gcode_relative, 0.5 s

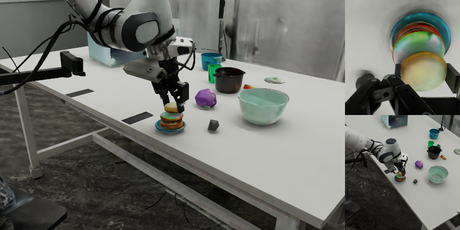R 696 -260 69, 22 -9 -97, 35 94 0, 58. Camera -111 -648 430, 83 40 -40, 44 -90 0

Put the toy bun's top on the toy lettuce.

G91 G1 X-6.2 Y-2.2 Z-11.1 A0.0 B0.1 C-0.5 S18.6
